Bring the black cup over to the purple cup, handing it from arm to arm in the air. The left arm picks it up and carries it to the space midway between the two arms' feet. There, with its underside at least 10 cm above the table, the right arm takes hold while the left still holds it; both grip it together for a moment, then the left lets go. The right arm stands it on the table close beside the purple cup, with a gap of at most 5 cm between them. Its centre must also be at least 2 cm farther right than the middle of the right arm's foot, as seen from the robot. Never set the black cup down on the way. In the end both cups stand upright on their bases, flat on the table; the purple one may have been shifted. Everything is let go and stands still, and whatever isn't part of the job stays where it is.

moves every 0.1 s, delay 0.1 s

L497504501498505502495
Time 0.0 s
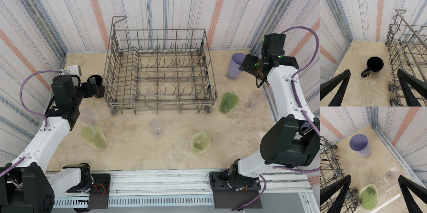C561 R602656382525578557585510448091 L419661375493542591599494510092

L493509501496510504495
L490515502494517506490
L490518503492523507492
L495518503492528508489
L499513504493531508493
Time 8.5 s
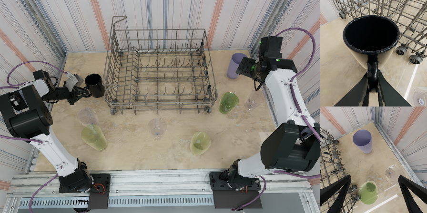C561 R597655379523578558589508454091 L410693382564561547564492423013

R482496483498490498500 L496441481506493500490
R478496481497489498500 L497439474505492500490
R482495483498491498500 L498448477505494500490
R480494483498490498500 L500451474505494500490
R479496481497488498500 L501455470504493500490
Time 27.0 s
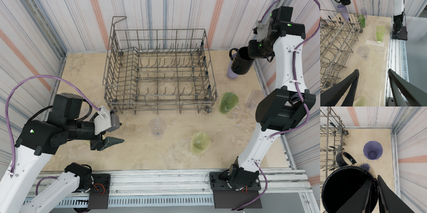C561 R601651401506586550600495496012 L468651311577561516522498403057

R499515504497500501490
R499514503496500501490
R499513503496500501490
R499513503496500501490
R499510502
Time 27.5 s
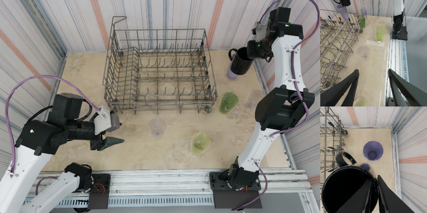C561 R601653402506587549600495495012 L468651311577561516522498403057

R499503501
R499496499
R499495499
R499496498
R499498497
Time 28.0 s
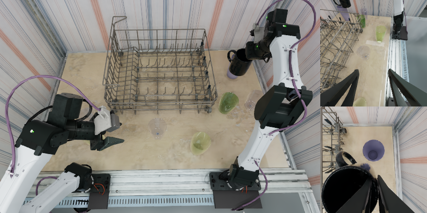C561 R601655403506587548600496496012 L468651311577561516523498403057

R500499497
R500499497
hold
hold
hold
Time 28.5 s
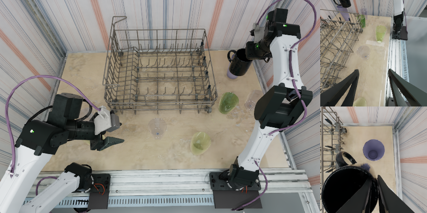C561 R600655403506588548600496496012 L468651311577561516523498403057

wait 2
R498508500
R496518501
R496531501
R496535501
R498529504506500499490
R500521507509500498490
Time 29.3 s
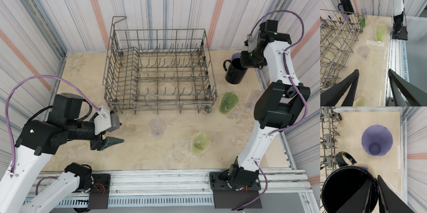C561 R599670400504592540600498496012 L468651311577561516523498403057

R501516510511500498490
R501517511511500498490
R501518510510500498490
R500517508509500498490
R500511508509500498490
